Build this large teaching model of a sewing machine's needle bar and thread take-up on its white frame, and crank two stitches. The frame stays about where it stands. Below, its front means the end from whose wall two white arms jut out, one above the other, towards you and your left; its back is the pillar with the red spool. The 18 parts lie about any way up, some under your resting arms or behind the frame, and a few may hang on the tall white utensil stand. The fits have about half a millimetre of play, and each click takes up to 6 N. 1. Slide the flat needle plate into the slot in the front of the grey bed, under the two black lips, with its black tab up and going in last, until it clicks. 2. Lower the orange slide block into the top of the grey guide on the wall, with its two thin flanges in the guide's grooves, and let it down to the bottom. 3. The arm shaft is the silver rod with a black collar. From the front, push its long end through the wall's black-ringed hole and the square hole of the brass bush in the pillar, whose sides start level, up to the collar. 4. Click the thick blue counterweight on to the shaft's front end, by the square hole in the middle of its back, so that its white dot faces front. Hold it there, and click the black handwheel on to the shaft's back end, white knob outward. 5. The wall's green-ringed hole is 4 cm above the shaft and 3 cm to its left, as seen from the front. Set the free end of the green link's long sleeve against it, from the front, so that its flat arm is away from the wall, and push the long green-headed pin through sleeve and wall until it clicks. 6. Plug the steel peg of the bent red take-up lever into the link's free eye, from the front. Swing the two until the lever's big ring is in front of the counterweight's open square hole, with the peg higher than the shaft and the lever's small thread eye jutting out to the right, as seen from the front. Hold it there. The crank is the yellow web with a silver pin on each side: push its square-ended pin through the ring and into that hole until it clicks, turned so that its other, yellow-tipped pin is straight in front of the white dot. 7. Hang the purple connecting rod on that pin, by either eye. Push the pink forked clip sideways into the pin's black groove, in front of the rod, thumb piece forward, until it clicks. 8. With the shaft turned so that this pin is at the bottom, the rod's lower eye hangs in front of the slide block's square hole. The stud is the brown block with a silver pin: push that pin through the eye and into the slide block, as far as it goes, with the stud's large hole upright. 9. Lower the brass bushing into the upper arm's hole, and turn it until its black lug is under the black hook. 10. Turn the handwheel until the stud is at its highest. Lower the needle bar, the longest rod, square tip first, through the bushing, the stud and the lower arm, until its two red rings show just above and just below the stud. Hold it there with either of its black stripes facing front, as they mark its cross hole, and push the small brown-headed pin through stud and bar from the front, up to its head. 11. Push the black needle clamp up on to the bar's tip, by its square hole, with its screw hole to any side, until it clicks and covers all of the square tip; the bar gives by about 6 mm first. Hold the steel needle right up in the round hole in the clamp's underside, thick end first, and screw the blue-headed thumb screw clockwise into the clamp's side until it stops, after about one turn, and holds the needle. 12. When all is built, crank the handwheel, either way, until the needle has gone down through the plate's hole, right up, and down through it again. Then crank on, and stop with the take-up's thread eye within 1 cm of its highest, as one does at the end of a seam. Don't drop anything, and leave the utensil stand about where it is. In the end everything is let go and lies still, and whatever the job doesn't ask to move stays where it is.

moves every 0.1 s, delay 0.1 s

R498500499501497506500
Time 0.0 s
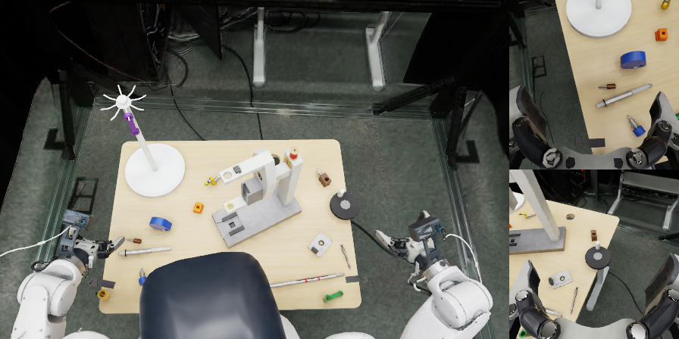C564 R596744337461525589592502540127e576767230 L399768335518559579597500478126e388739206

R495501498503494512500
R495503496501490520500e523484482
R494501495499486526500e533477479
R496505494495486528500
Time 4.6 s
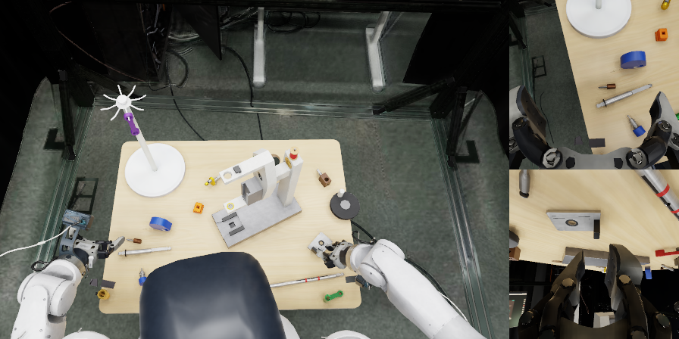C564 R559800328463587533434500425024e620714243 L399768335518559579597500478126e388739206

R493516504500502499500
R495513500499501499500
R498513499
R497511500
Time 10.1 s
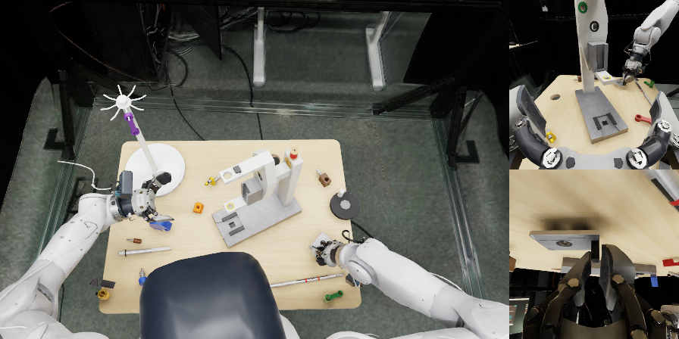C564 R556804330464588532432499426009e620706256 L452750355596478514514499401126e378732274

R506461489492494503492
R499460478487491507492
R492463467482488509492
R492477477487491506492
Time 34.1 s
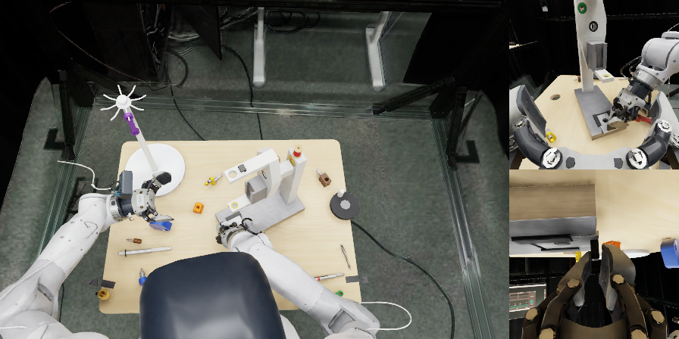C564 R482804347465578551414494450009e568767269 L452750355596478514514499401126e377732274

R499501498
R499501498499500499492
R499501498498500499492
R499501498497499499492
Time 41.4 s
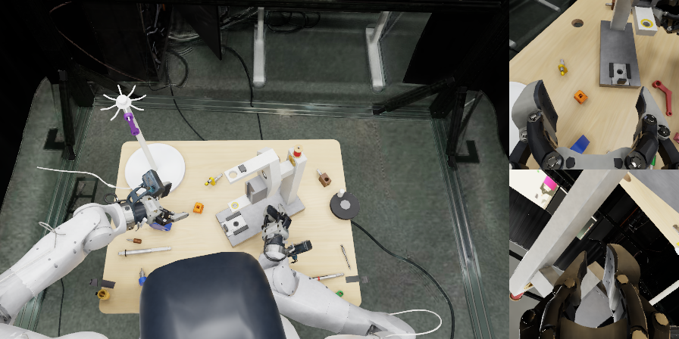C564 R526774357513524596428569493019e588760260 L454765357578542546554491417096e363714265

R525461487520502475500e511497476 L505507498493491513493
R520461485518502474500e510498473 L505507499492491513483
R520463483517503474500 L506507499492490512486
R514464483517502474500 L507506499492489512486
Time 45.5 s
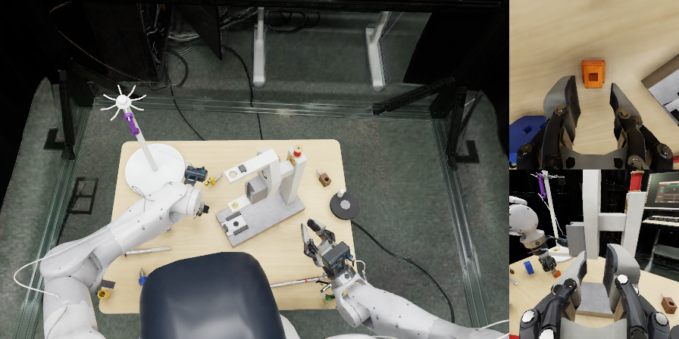C564 R537747334445471578582500558019e620712249 L459808365506597524597500478036e400731297

L500506502
L501504501
L501502500
hold
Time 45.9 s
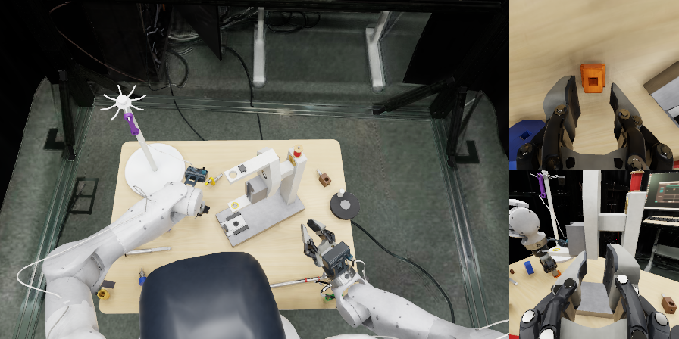C564 R537747334445471578582500558019e620712249 L459810366506597524597500478036e400732297

L500501500500500500464
L500500500500500500464
L500500500500500500477
L500500500500500500480
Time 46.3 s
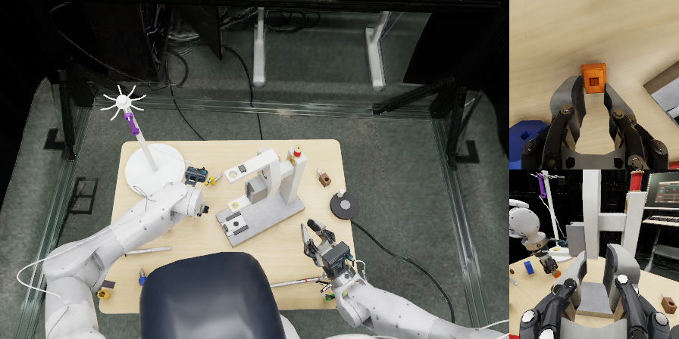C564 R537747334445471578582500558019e620712249 L459810366506597524597500478021e400732297

L500500500500500500480
L500500500500500500480
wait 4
L500495500
L500489500
L500480500499500496490
L501474499498501491490
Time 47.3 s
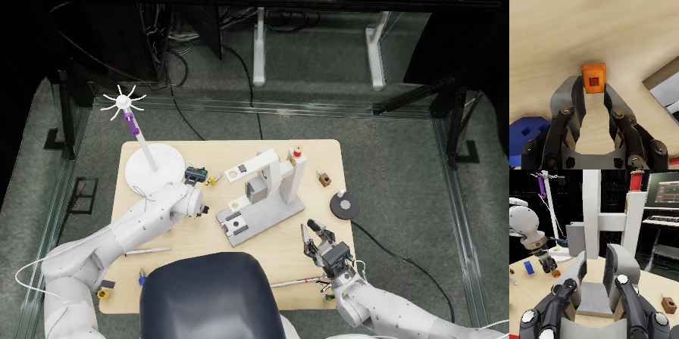C564 R537747334445471578582500558019e620712249 L459807365508597523597498477021e398731296

L501474495494502481490
L502477490490502472490
L500479488488498470490
L501479488487496471490
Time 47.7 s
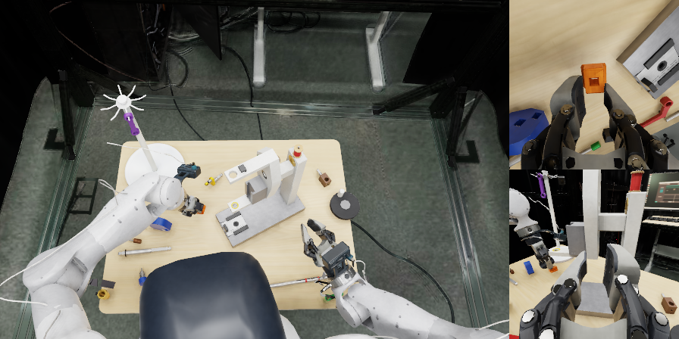C564 R537747334445471578582500558019e620712249 L461798360541591509590462478021e391731291

L503479487486493472490
L503479488485490473490
L505478488484488475490
L507477489484486476490
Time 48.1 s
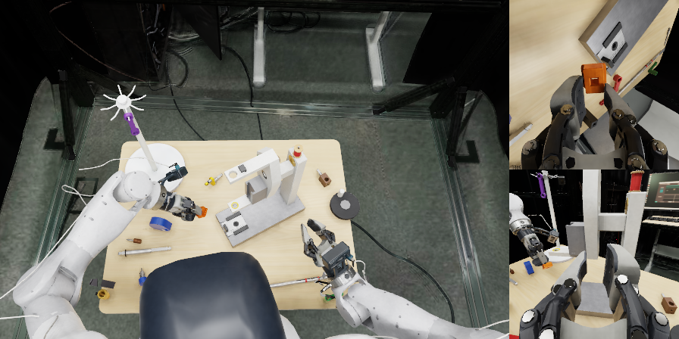C564 R537747334445471578582500558019e620712249 L463790355569572498572431497021e387734284

L509476490484484477490
L509475491483482479490
L511473492482481481490
L512472492482480482490
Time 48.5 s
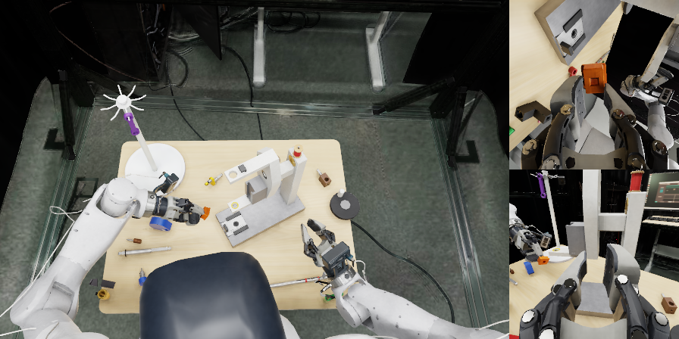C564 R537747334445471578582500558019e620712249 L468780351588547503544416531021e386740275

L513471493481480483490
L514470493481480485490
L517468496481479486490e521528464
L518466496480479486490e531531464
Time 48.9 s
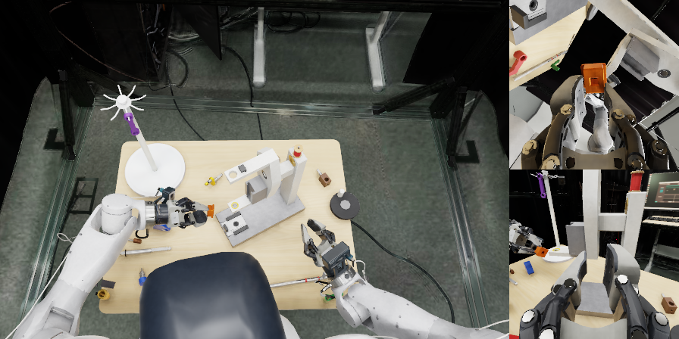C564 R537747334445471578582500558019e620712249 L473769348593530520511423563021e388748263

L517465498481481487490
L516467500483483489490
L515469503485486490490
L514473502486488491490e520508494
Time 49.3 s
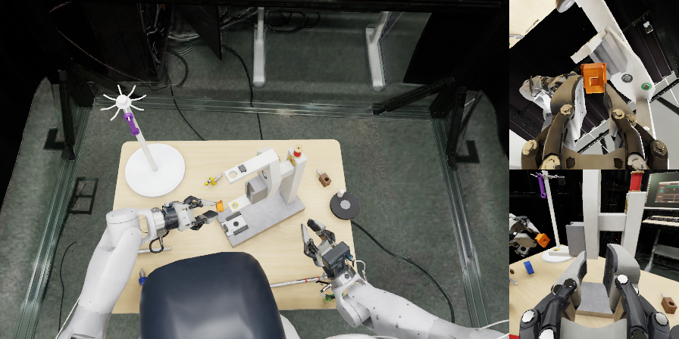C564 R537747334445471578582500558019e620712249 L481757348590524537481445582021e402759252

L515475503486489492490
L517474504486490492490
L520470507484490490490e521504511
L523468510482489488490e510500519
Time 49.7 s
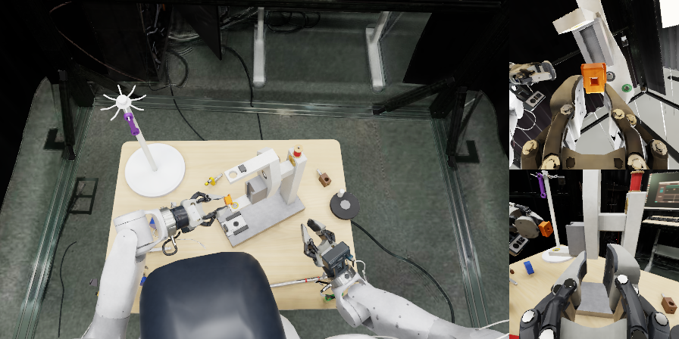C564 R537747334445471578582500558019e620712249 L488746350585524548459473587021e415762252

L527474511481493490490
L529478512481497489490
L524489513490499493490
L519499511
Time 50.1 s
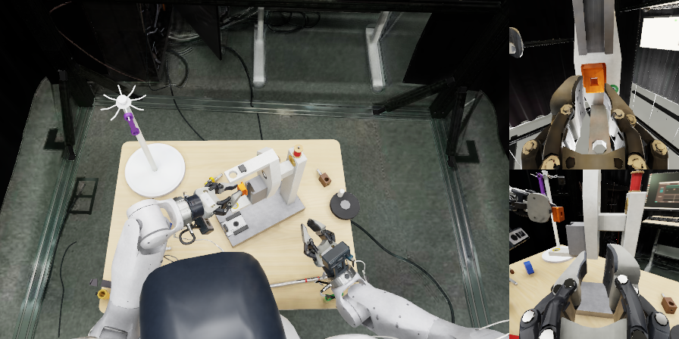C564 R537747334445471578582500558019e620712249 L498739354584525548451499587021e421762259

L510502506
L504499502
L501498501
L501498501
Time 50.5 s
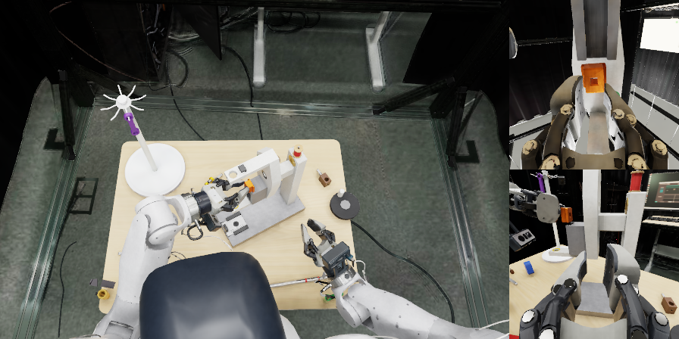C564 R537747334445471578582500558019e620712249 L501740356584525548451500587021e423762261

L501498501
L500498501
L500497500
L500498500
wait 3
L500500501501500500507
L499502501
L499506501
L499508500500499500500
L499507500
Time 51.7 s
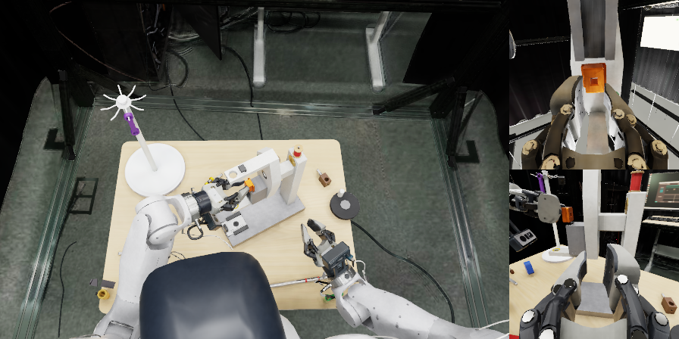C564 R537747334445471578582500558019e620712249 L500740356584524548451498587021e423762261

L500506499
L500506500
L500506499
L500506499
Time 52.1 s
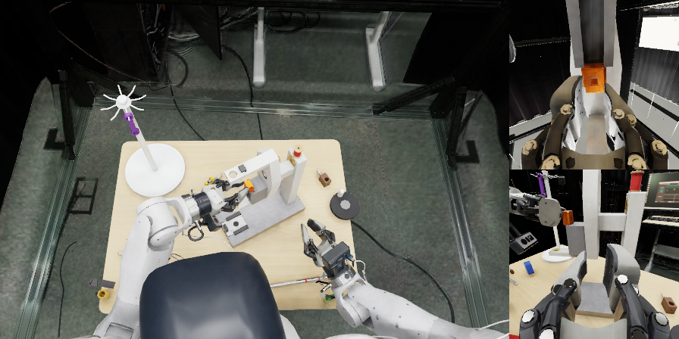C564 R537747334445471578582500558019e620712249 L500742357584524549450499587021e423762260

L500508499e493500499
L500508499e492499499
L500505499
L500502499
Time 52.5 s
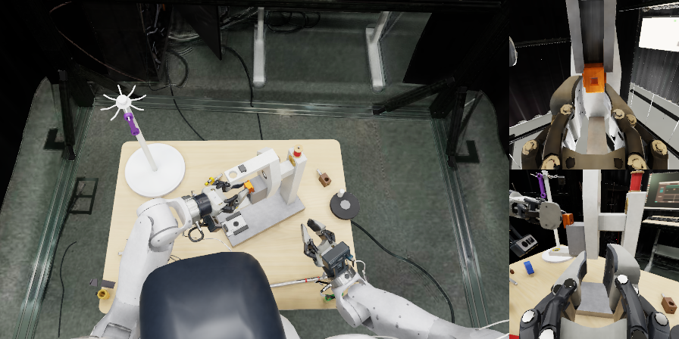C564 R537747334445471578582500558019e620712249 L500744356584524549450499587021e421762260

L500502499
L500502499
L500502499
L500502499
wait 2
L501504500
L501507500
L500512500
L500515500
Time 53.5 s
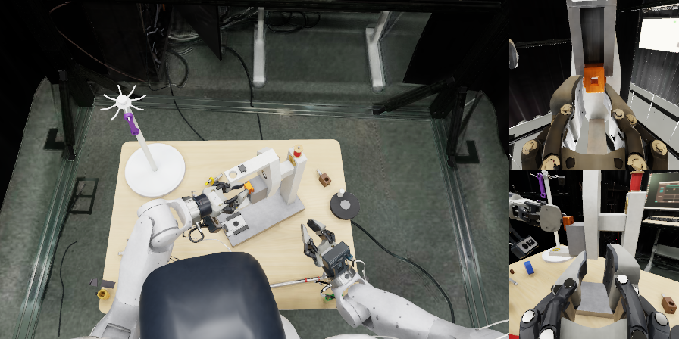C564 R537747334445471578582500558019e620712249 L500745356584523549450499587021e421762259

L500520500
L500522500
L500516500
L500513500e491499499
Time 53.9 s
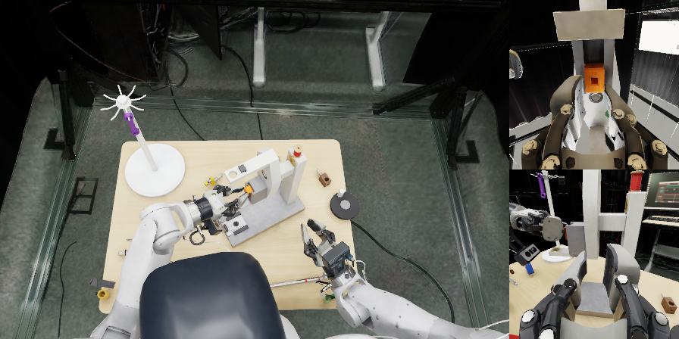C564 R537747334445471578582500558019e620712249 L500753356584524549450499587021e420762257

L500510501e490499500
L500507500
L500506501
L499504501
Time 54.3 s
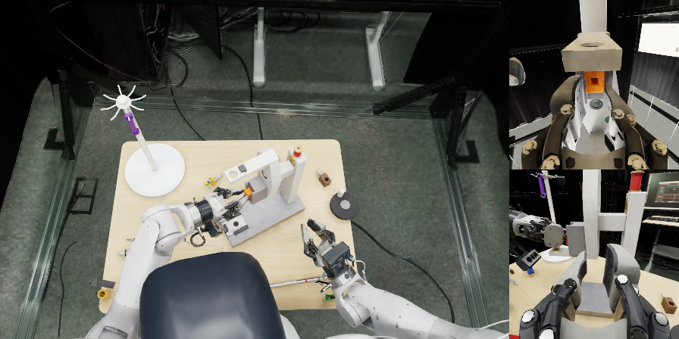C564 R537747334445471578582500558019e620712249 L500756356584524548450499587021e418762256

L499506501
L500506501
L499506501
L499503501
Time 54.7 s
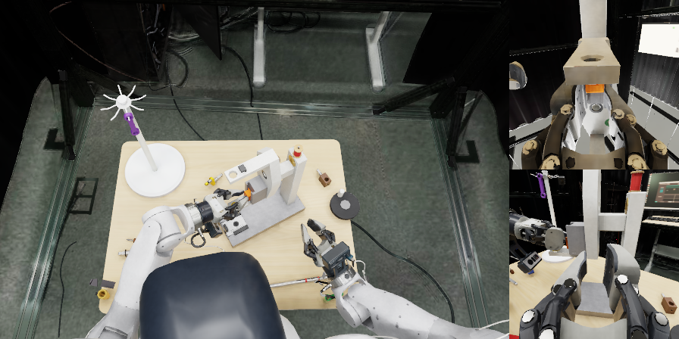C564 R537747334445471578582500558019e620712249 L500758356584524548450499587021e418762256

hold
Le494499501
Le494499501
hold
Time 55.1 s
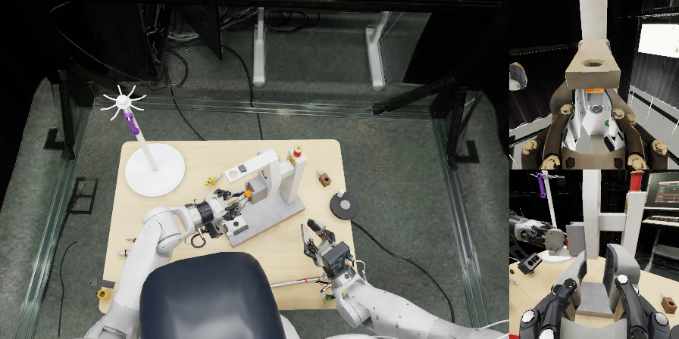C564 R537747334445471578582500558019e620712249 L500758356584524548450499587021e417762256

hold
hold
L500500501500499500514
L500500501500499500512
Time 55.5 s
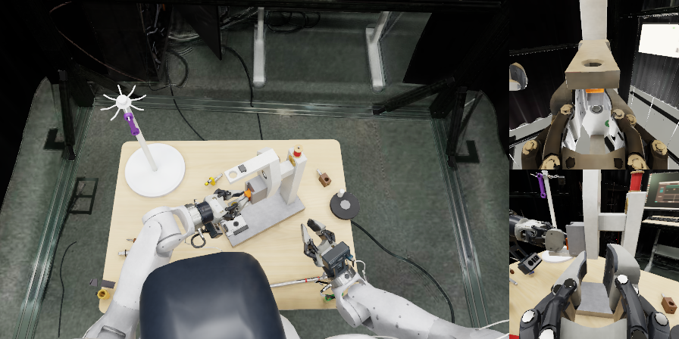C564 R537747334445471578582500558019e620712249 L500759357584524549450499587024e416762256

L500499500500500500508
hold
hold
hold
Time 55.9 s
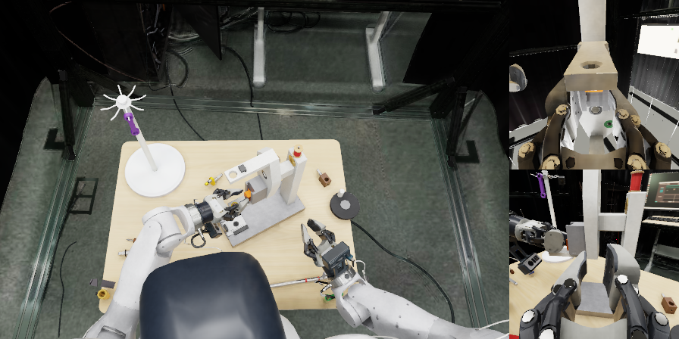C564 R537747334445471578582500558019e620713249 L500759357584524549450499587032e416762256

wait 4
R496503500 L496498497
R491505500500499499500 L492497495
R482509499499498498500 L484497491
R476512498498497497500 L479497488
R470515497498495496500 L473494496508501507500
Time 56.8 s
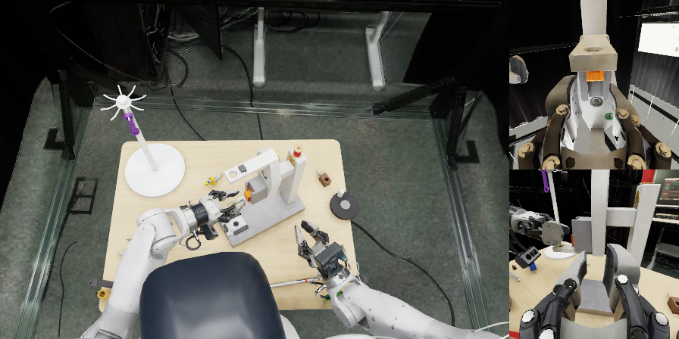C564 R532751334442474577580499560019e619718248 L496757354584524548450499587032e413762254

R466517496498495496500 L470491504516502514500
R464519497497495496507 L465487512521502517500e460485511
R462519496497494496507 L463486516523503518500e455479513
R462519496498493495508 L460490517524503520500
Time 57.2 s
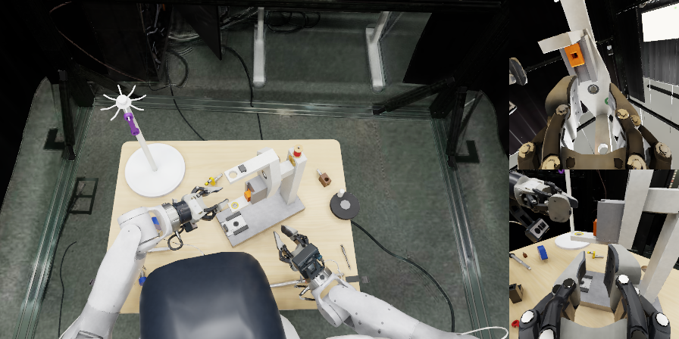C564 R516759332433483573574495567025e615730248 L481752357580527553457464583032e400757255

R462519496498493495505 L461491516524503520500
R461519497497493494500 L459493515524502520500
R460518497497493494500e481530501 L459495513524502520500e459470500
R460517497498493493500e480529502 L459498510523502520500e461469495
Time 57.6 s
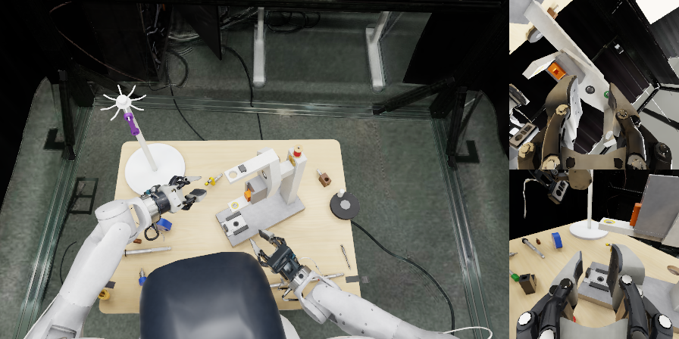C564 R501767330426491567567492574029e610740249 L468749363575528559473431567032e387749257

R462518497498493493500 L460502506522502521500
R461517497499492492500 L462503502522501521500
R460517497499492491500 L462506498522501521500
R459516497499492490500 L465507493521501521500
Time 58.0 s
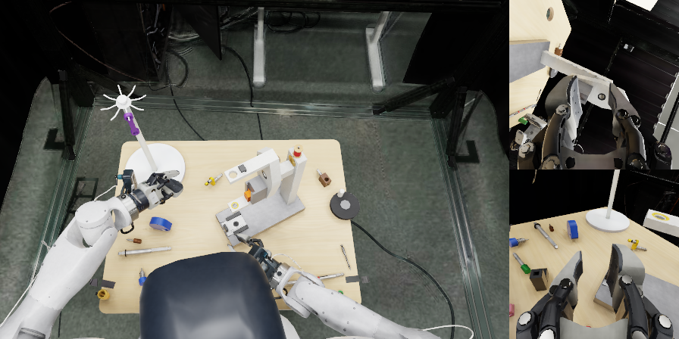C564 R486775329419503558557487581029e602750252 L452748366568527568498408539032e374737253

R459516497499492489500 L464508491520500522500
R459515498499491488500 L467508486520500522500
R459514498499491488500e470519518 L468508483520500523500
R458513499500491487500e466518519 L471508479519500523500
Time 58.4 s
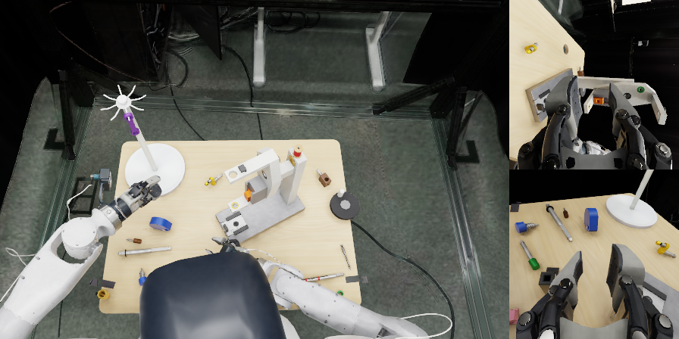C564 R467784327414521546542480588029e590758260 L436749363559523577532405503032e365724244

R458513499499491486500 L472507476518500523500e488469475
R458512500499491484500 L474507473518501524500e490465477
R458512500500491482500 L474505473518500524500
R457511500500490481500 L476504471517500524500
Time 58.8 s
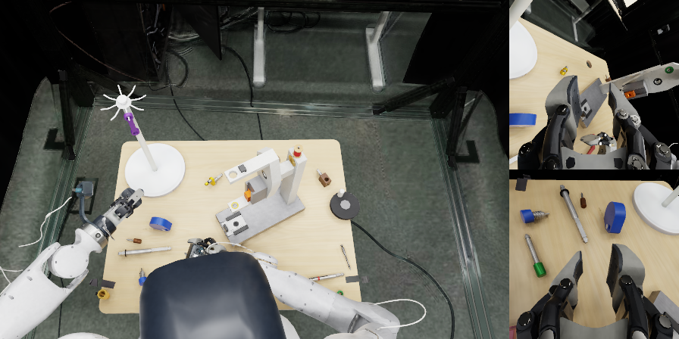C564 R453790326416540536528475593029e577763269 L425750355553518583558421480032e360713235

R457511500500489480500 L478503469516501524500
R460510502500490480500 L478500469516501524500
R463509503500491480500e442492527 L475496471517500524500
R469509503500492481500e444488522 L473492473517499524500
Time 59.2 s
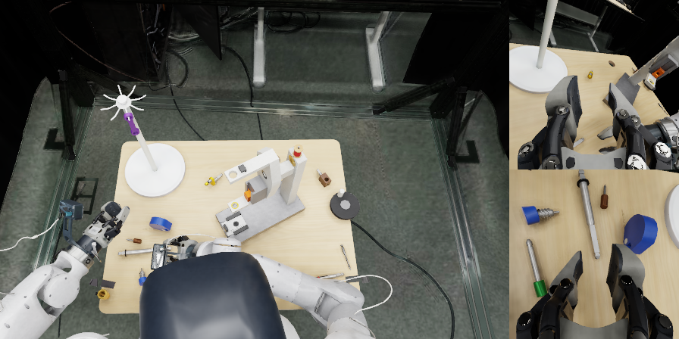C564 R437796326427564523506472596029e557762283 L416749344549513586580454462032e361705223

R472508503499492482500 L473490473517499524500
R479512505499494486500 L474490477515500521500
R483513506500496490500 L474491481513501519500e522511469
R493511504500498494500 L483496490507500511500e515512481
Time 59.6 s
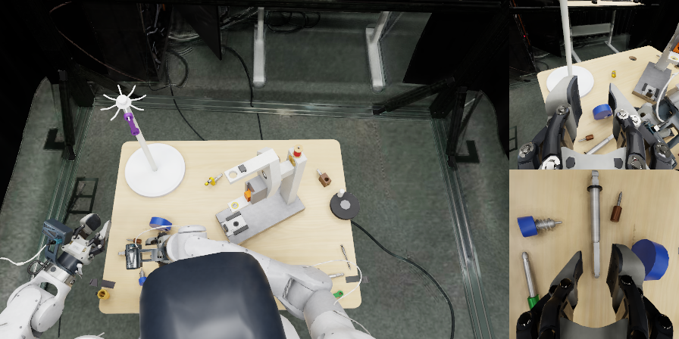C564 R426801327442580515490474596029e538757290 L406744333547507588588497453032e368707208

R497503502 L491498498503498502500
hold
hold
hold
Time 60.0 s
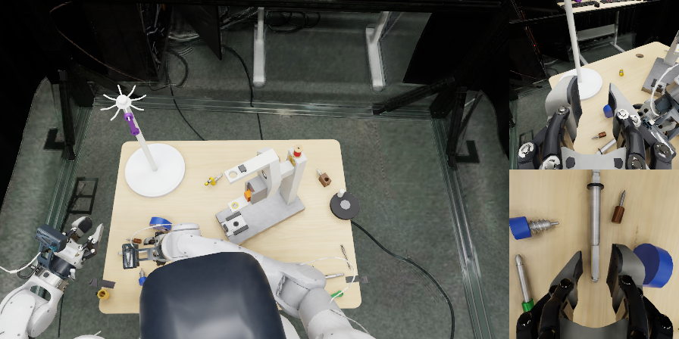C564 R426802327443581515489475596029e535755291 L403743333546505589589500454032e371709204

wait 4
R498503501
R495507501
R493512502499501500500
R492514503
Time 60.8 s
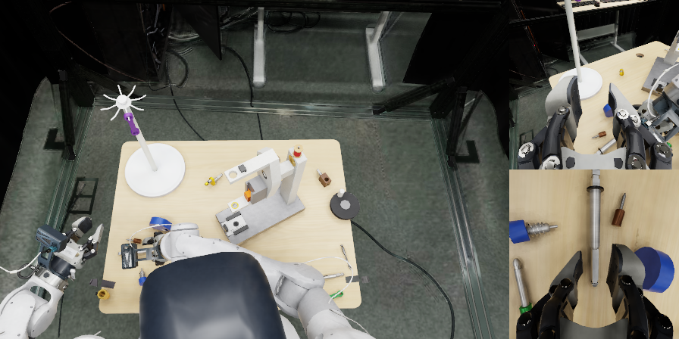C564 R424804328443581514488475596029e534755291 L403744333546505589589500454032e371709204

R494512502
R495510502
R495508502
R496508502
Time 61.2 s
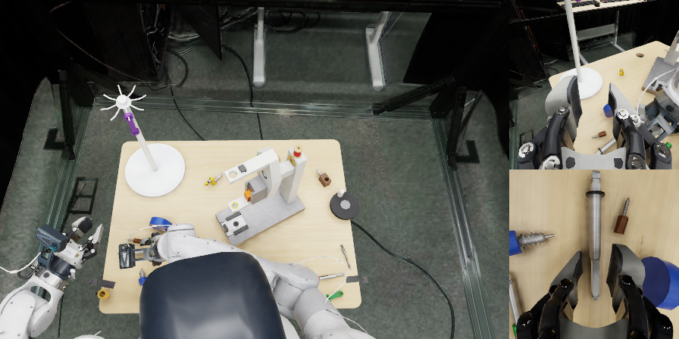C564 R421808328443581514489476596029e530754291 L403744333546505589589500454032e371709204

R498505501
R498504501
R497504502
R497506502
